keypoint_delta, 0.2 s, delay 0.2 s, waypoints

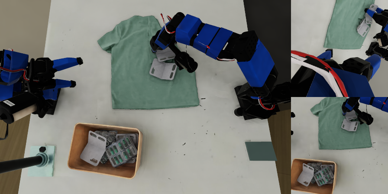R 13 475 278, -26 95 16, -86 -15 -49, 60. L -201 362 135, 66 75 7, 68 -63 37, 74. Camera 498, -7 97 24, 100 7 0

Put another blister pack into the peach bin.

R499474491493499496506502501 L499500500504496501499503498
